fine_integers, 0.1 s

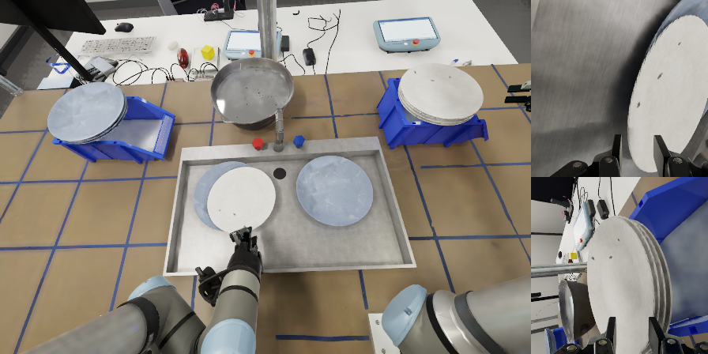R 645 -651 229, 49 71 -51, -27 -43 -86, 32. L 321 64 89, 67 -2 -74, 69 37 62, 30. Camera 227 -10 687, 41 4 -91, -2 -100 -6
64491,-65091,22905,-20377,6051,-3781,3167,32067,6351,8911,13937,20466,5180,3035

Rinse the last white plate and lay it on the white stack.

64490,-65088,22909,-20392,6045,-3799,3137,32115,6362,8733,13916,20452,5195,3117
